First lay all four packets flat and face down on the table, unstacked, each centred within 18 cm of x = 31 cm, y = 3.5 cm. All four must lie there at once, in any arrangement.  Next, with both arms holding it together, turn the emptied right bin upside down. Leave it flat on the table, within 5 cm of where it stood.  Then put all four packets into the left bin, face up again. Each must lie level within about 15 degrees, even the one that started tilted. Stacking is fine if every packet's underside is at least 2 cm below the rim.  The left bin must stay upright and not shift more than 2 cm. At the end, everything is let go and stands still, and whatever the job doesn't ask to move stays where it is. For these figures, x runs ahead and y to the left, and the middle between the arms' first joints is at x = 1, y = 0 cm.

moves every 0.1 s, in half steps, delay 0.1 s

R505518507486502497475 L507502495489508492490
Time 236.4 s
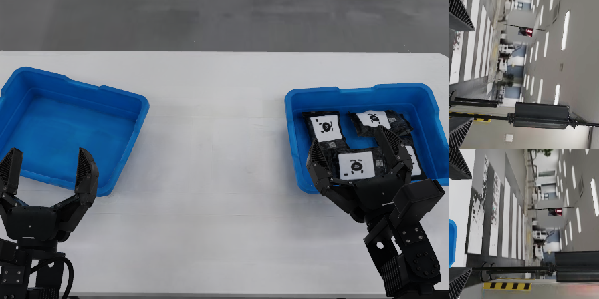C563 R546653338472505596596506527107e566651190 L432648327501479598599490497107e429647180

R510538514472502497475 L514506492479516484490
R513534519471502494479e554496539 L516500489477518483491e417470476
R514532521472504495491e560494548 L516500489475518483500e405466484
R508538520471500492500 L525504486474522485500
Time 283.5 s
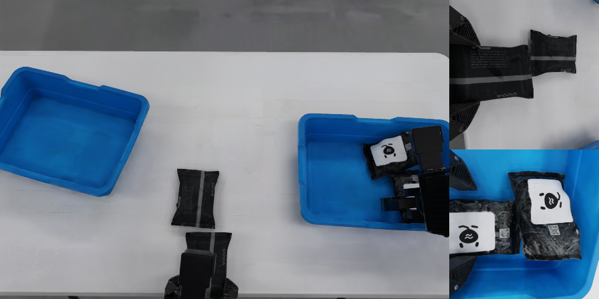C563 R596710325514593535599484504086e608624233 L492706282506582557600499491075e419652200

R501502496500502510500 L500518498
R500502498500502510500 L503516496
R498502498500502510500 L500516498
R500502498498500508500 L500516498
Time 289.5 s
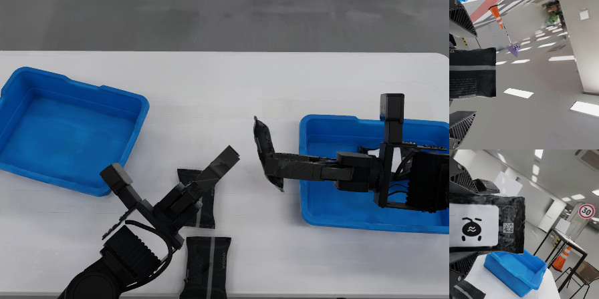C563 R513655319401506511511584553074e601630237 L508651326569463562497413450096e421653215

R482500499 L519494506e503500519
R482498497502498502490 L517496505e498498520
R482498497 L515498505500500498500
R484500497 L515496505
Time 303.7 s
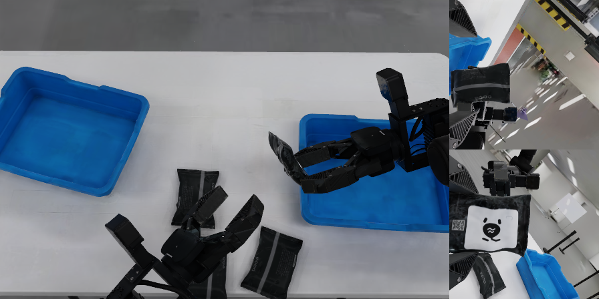C563 R525666317406517472490565575075e593622256 L509661312561497579553427456096e403646215

R447466482481502527490 L484462519511496474500
R456474483486502520490 L487476516508498481500
R462480485489502514490 L489480516507498485500
R464476487489502516490 L493478517507496485500
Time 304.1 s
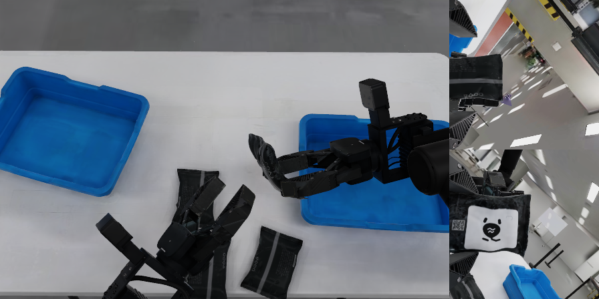C563 R516661314404501473482571568075e591625254 L507655314559483579543423452096e405647214

R462478485489500516490 L495480515507496485500
R474484489494500511490 L496486511504498489500
R480488490497500507490 L502494513
R483490491e507496497 L510494514
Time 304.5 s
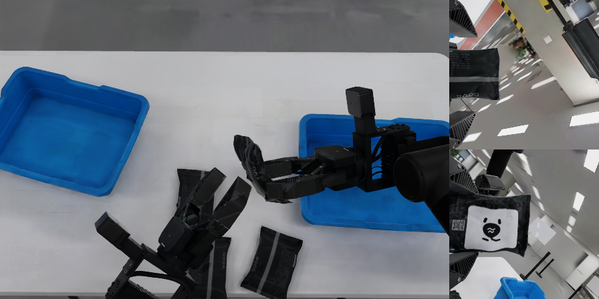C563 R510659311404492473476573564075e590627253 L506652316556476579538422450096e409649215

R483492491e508496500 L511494514501500496500
R489496492 L510494512
R489492492500500502490 L508496512
R489494492 L508496512
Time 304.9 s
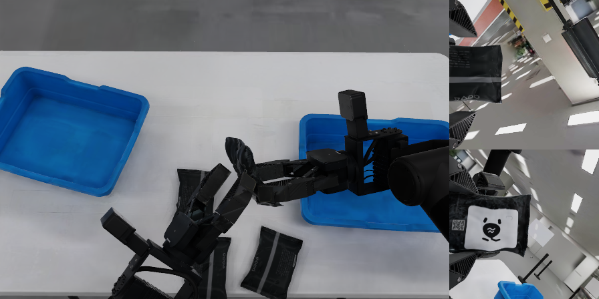C563 R507658309404491473476573563075e590628252 L508651318556475579536422449096e411650216

R491494492499500504490 L508496512502498498500
R494492497 L506496509
R496492499 L503496507
R498492502 L501496504
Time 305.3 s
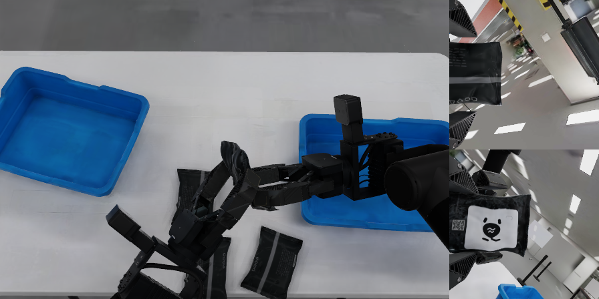C563 R505658308404490473475574563075e590628252 L509651319555474579536422449096e413651216

R500492500 L501496504
R500494500 L499496504
R502494502
R502496502
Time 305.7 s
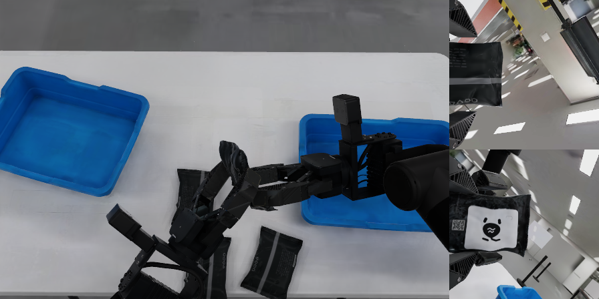C563 R505658308404490473475573563075e590628252 L509651320555474579536422449096e413651217

R502496502
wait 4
L497500495
L491500492
L488502490
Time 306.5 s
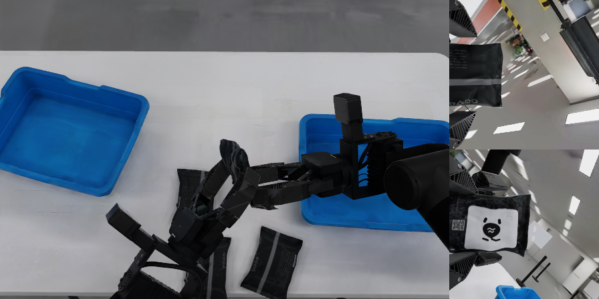C563 R505657308404489473474573563075e590628252 L509650319555473579536422449096e412650216

L489502494
L494502497
L496502497
L498502498
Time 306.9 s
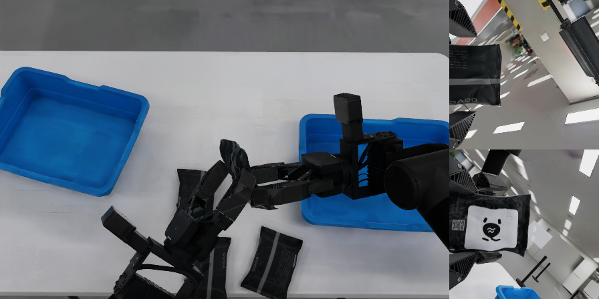C563 R505657308404489473474573563075e590628252 L508651318555473579536422449096e411650216

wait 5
L500500500500500500460
L500500500500500500460
L500500500500500500460
L500500500500500500460
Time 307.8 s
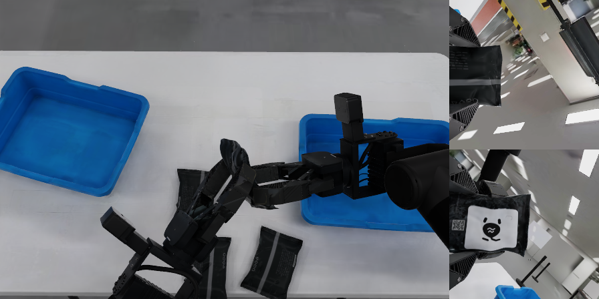C563 R505657308404489474474573563075e591628252 L508651318555474579536422449073e411650215

L500500500500500500460
L500500500500500500460
hold
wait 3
R500500498500500500516
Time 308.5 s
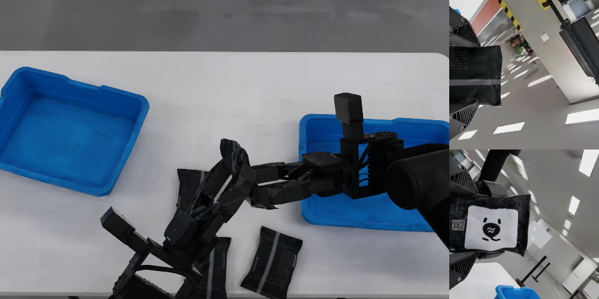C563 R505657308404489474474573563075e591628252 L508651318555474579536422449073e411650215

R500500498500500500516
R500502498500500500514
R500502500500500500506
hold
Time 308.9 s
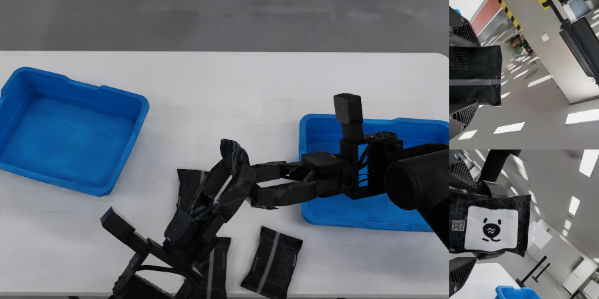C563 R505657308404489473474573563090e591628252 L508651318555474579536422449073e411650215

hold
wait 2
R526504511503500496500 L478506486495500503490
R555506521507502495500 L455512471492500509490
R545504521507502495500 L466512477495500507490
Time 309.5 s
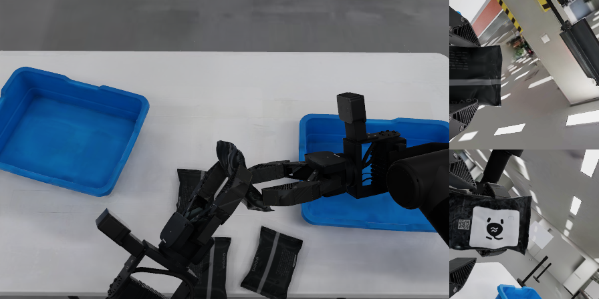C563 R510658310404491473475572565090e592627252 L503652316555477580538422451073e407648214

R546512507512502492500 L476518487490500512490
R558518497521502488500 L472528488481498523490
R550516495516504491500 L478520490486500518490
R548514495516504491500 L480518488487500516490
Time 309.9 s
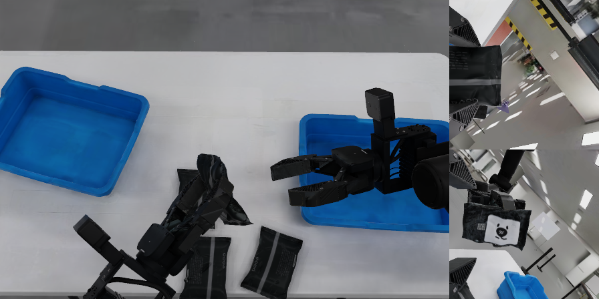C563 R520661310403500475481566573090e596625250 L498656313557491582548422459073e397643212

R558520493521502488500 L474532489479498523490
R549514497516502491500 L480520490486500518490
R545512496516502491500 L480518490487500516490
R558518493521504488500 L472532487481498523490
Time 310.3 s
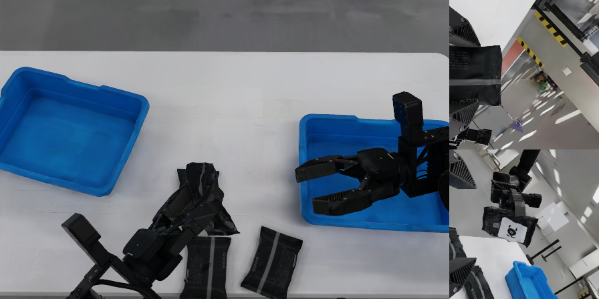C563 R529664309403510476486557581090e601622246 L493663312555509583559425469073e390637213

R549514497516504489500 L480520490486498518490
R548516495516502489500 L480518490487500516490
R556518494521502488500 L472528488481498523490
R549516497514504490500 L477518494488498518490
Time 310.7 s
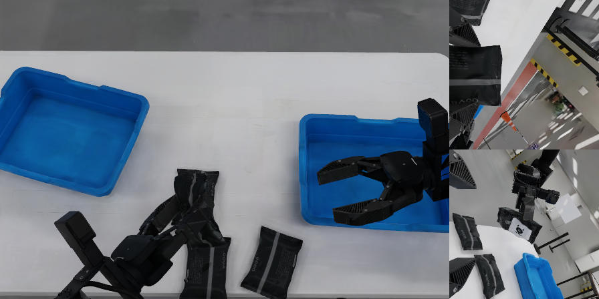C563 R541668308404522480492546589090e606620242 L487669309551529581571432480073e385632214

R550516495516504491500 L483514493489500516490
R560520495521504488500 L472530488481498523490
R549516497514504489500 L478516496487500516490
R549516497514502489500 L481516494487500516490
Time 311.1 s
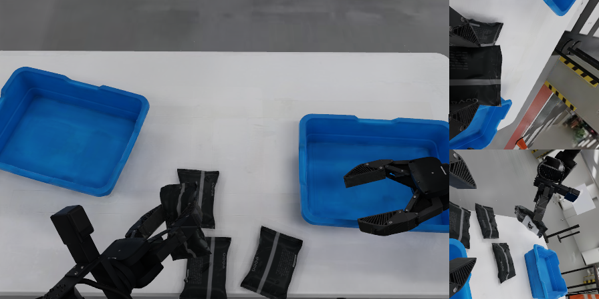C563 R551672307406531485497536593090e610618237 L483674307546543578578439487073e381628216

R560520495521502488500 L469528490483498525490e492490509
R551514498516504491500 L479516494488500518490
R550516495514504489500e517482487 L478516496487498516490
R562520496521502486500e517482487 L469530490481498523490
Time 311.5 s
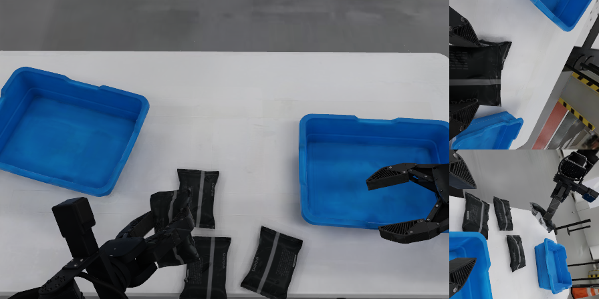C563 R560675307408539491500523597090e613616234 L477680304537559572587450496073e380626218

R552516496514502489500 L480514496489500516490
R550518495514502489500 L480514496488498518490
R560522493521502488500 L471528490483498525490
R551518498514504490500 L485516495489500514490
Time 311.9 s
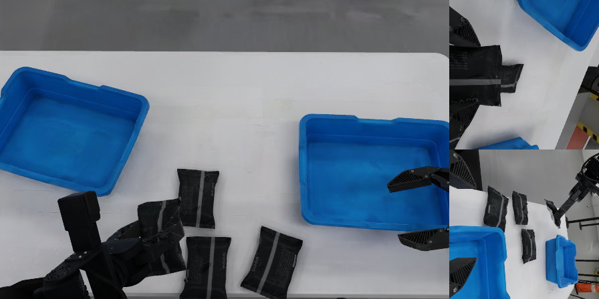C563 R572678306412548497502509600090e615614232 L471686302525572564594465502073e380626221

R549518497514504489500 L480518496487498516490
R562518498521502486500 L469532490481496525490
R552514496514504489500 L482518499489498516490
R547514499514504490500 L485518495489500514490
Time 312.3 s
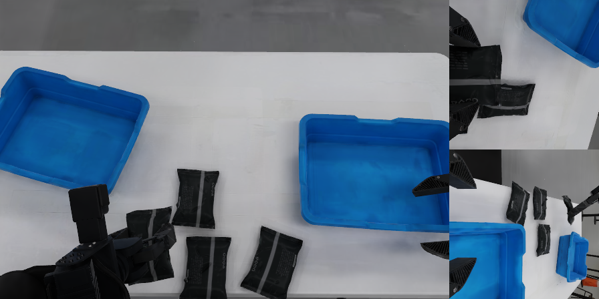C563 R582682305416555505504498600090e616613230 L467690301515581557597477507073e382627225

R549516497516502489500 L478526490484500519490
R549516499514502490500 L481522494486498518490
R527508499507502495500 L490512500494500509490
R520506502507502495500 L494512497495500507490
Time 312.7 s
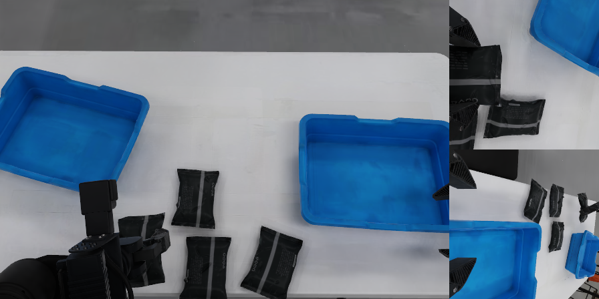C563 R590685304420559510504488599090e615614230 L462694299505587550599489509073e384629228

R524506501509502494500 L489514494492500509490
R526506501509502496500 L493512495492500509490
R520506500507502495500 L492510498495500507490
R516504501505502497500 L496508497495500505490
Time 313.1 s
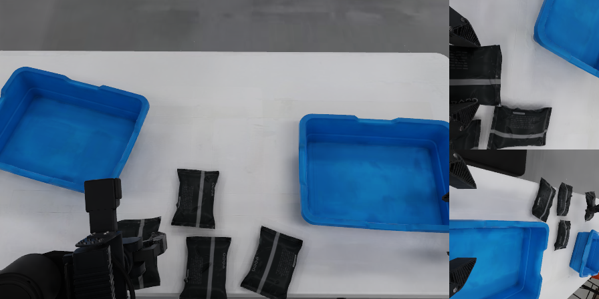C563 R594686304422561515504482598090e615615230 L460696298500589545599495510073e385630230

R516502499505500497500 L493508497495500505490
R514504503505500497500 L496508497495500505490
R514504503507500497500 L494510497497500506490
R512500502 L498508498497500504490
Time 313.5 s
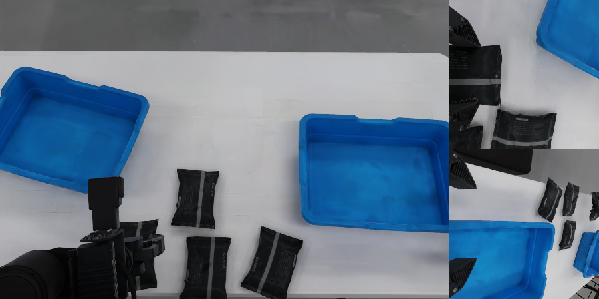C563 R597687304424563516503479598090e614615230 L459698297496590543599499511073e386630231

R506500503 L498504498
R501498504 Le500496510
R499498504 Le498496510
R499498504
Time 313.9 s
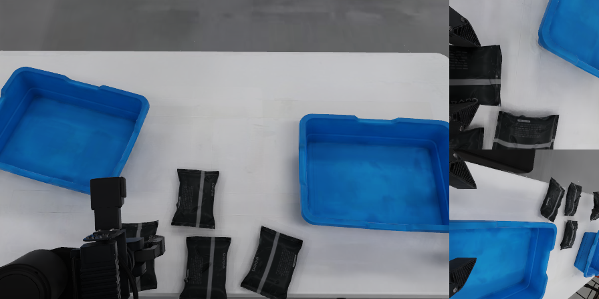C563 R598688304424563517503478598090e614616231 L458698297495591542599500511073e386630232

hold
hold
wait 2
R485514505500502500460 L500514502500496500490
R467528512500502500460 L500528502500494500490
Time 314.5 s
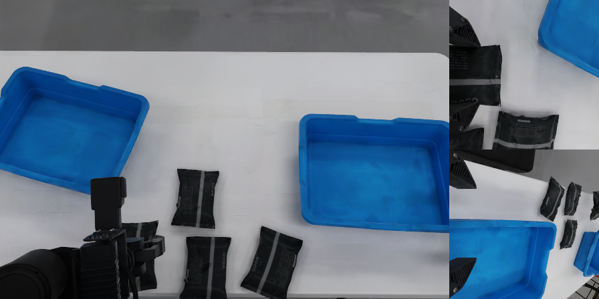C563 R598688305424563518505477597083e613617231 L458699297495590542599500512073e387631232

R458534506498498500466 L503536496498494500490
R460532505500498500484 L503532494498494500490
R468524506500500500495 L503526496
R475520503 L500522498
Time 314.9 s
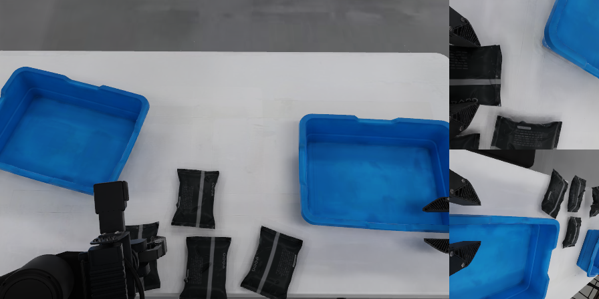C563 R590694307425563519505477597048e612618232 L458705297494591542599500515073e388633231

R480518500 L500520498
R482514499 L500518498
R486512499 L503514496
R486512499 L500512498
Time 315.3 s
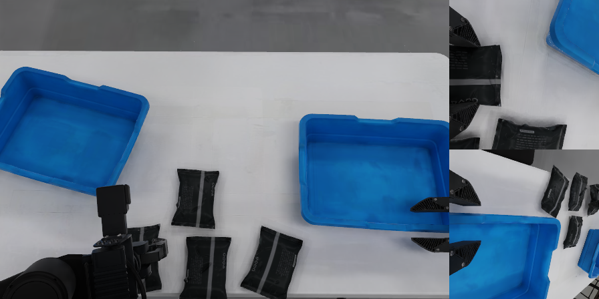C563 R587696308425563518505477597048e611620232 L458708297493591542599500515073e389633230

R486512499 L500512498500498500490
R488510500 L500514498
R488510500 L503512496
R492506498 L503508496e500496508
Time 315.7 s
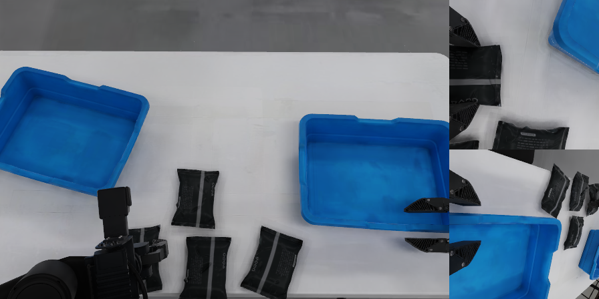C563 R585698308424563518505478597048e611620232 L458710297493591542599500516073e390634230

L502504498e498496508
hold
hold
hold
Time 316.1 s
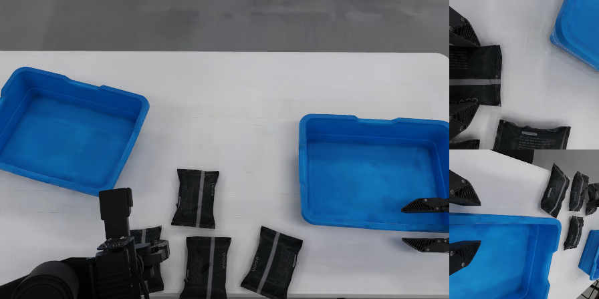C563 R584699308424563518505478597048e610621232 L459710297493591542599500516073e390634231

hold
R502502498500500500460 L498502498500500502535
R500500498500500500460 L498500498500500502535
R500500500500500502462 L500500500500500500531
R500500500500500502481 L502498500500500500515
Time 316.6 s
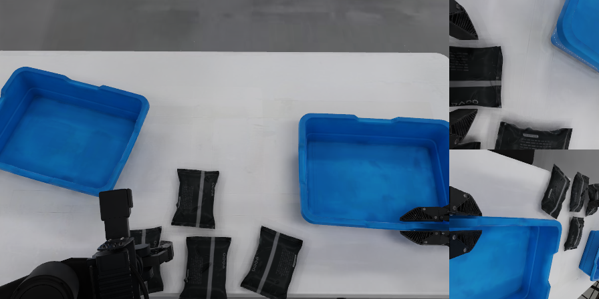C563 R584699308424563518504478597015e610621232 L458710297493591541599501516103e390634231

R500500502500500500486
R500500502500500500486
R500500500500500500486
hold
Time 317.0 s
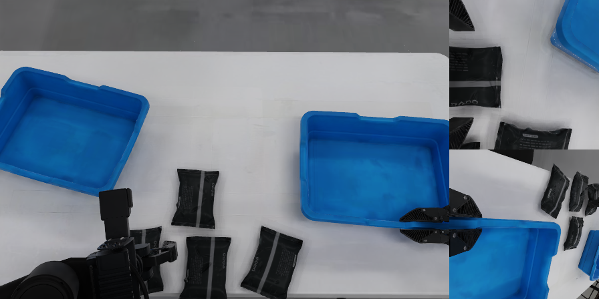C563 R584699308424563518505478597015e610621232 L458710297492591541599501516107e388632231

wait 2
L500472498499502494500
L501444494498502489500
R494468499495496503490 L494438509498502479500
R489436496489492504490 L495448517493506470500
R470428496491488504490 L485456524493506470500
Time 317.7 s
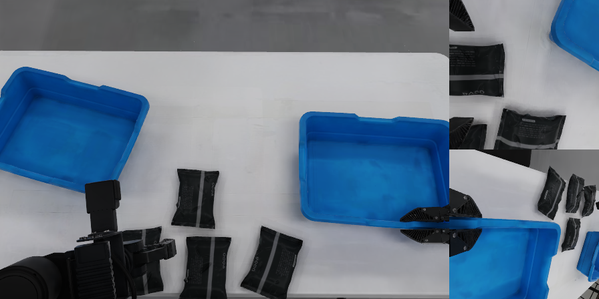C563 R583693307423562513503483598015e612618231 L460700296509593536598486513107e383626231

R454438493493488505490 L487458526495504473500
R458458494495492505490 L488470518497502481500
R456462494497494504490 L486474518497502483500
R445462491495492503490 L491472515494504477500
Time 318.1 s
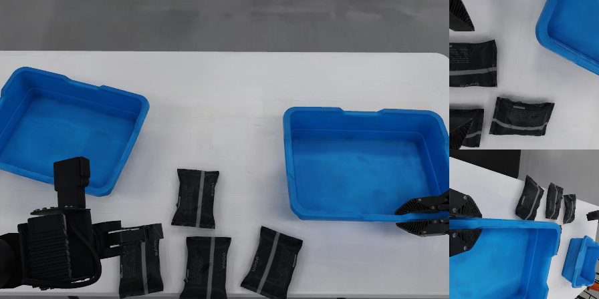C563 R575684306421561506498488599015e617611229 L460694298527591532594468510107e376616230

R445462491495492503490 L484472521496502481500
R447460492495492503490 L484472519496502481500
R443456491497492504490 L491468517494502477500
R446458494497494504490 L484472517496502481500
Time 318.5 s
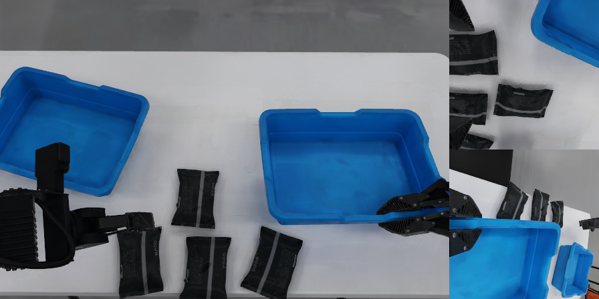C563 R564677304420559499493492599015e619607227 L460687301544586526587453510107e372610230

R439454490495494505490 L486464520494502477500
R425446488495492505490 L486454520492502468500
R417440486497492506490 L479448523492500466500
R417440484497494504490 L480448521492500468500
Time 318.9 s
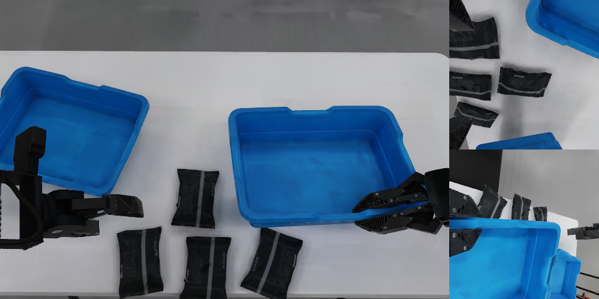C563 R550668301418557493489497599015e621604227 L459678303563575520575434511107e370605230

R420440483497494504490 L482444519492500468500
R420438483497494504490e500498502 L482442519492500466500
R419436485497496504490 L480440519494498466500
R417436484499496504490 L482438517492498466500
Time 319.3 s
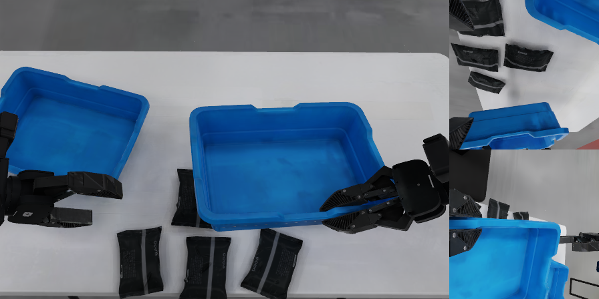C563 R535658297418556488487501599015e621602228 L457666305581557515556418515107e370604231

R418436480499496504490 L483434513492498466500
R418434482 L485432515493496464500
R418434480501500504490 L484430511492496466500
R419434478 L484428509490494466500
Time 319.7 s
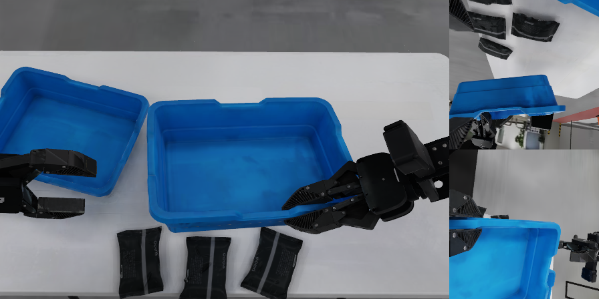C563 R519647293417554487487503599015e620602231 L455651306593535512533408521107e371605233

R421436477502500502490 L482426509491494464500
R419434478 L482428507492496466500
R451456489 L489460506496496481500
R482476497 L495492505
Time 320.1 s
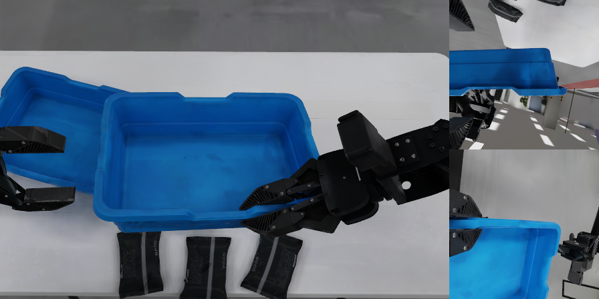C563 R505637289416553487487503599015e619603235 L453637307598515513511404526107e371605233

R498492502 L498504502
R498494502 L498502502
R498494502 L498500502
R498494502 L497500504
R498494502
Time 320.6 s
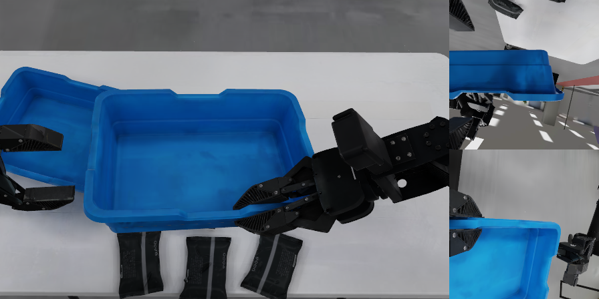C563 R505636289416554488487503599015e618603235 L453638307598515514511404527107e371605233

hold
hold
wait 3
L523504508
L542508514500502500500
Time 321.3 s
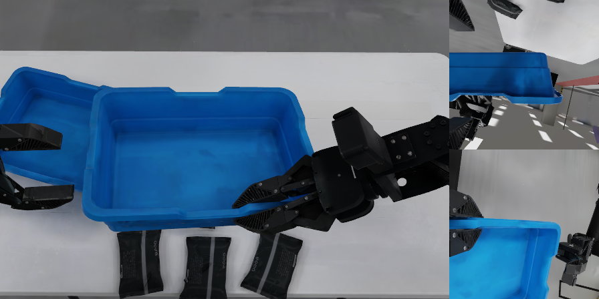C563 R505636289416553488487502599015e618603236 L453638308598515515511404526107e372606234

L551508512
L529504506500504498500
L524504501
L526508503
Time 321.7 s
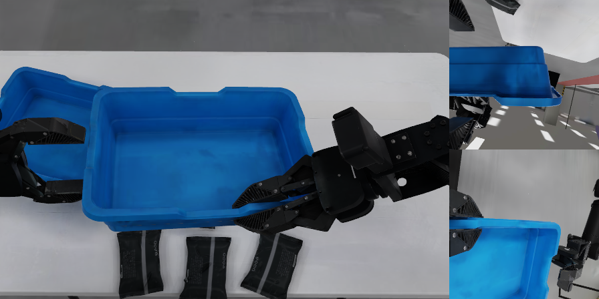C563 R505636289416553488487502599015e618603236 L460639310598514513510404526107e374609237

L529508499
L523504498e499496506
L519504497e499494506
L516506499
